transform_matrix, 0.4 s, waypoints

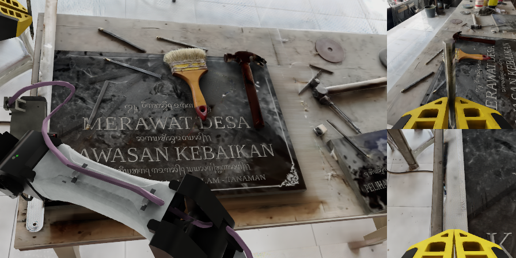R 329 176 65, 67 10 -73, 13 -99 -1, 0. L 477 198 242, 38 -88 -27, -92 -40 0, 6. Camera 2 7 719, 51 -19 -84, -1 -98 22
right matrix: 0.727 0.132 0.674 0.329 0.089 -0.991 0.099 0.176 0.681 -0.012 -0.732 0.065; gripper: 0.000
left matrix: 0.108 -0.918 0.382 0.477 -0.243 -0.397 -0.885 0.198 0.964 0.003 -0.266 0.242; gripper: 0.006

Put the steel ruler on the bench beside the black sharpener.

right matrix: 0.732 0.137 0.667 0.328 0.102 -0.991 0.091 0.174 0.673 0.001 -0.739 0.060
left gripper: 0.000
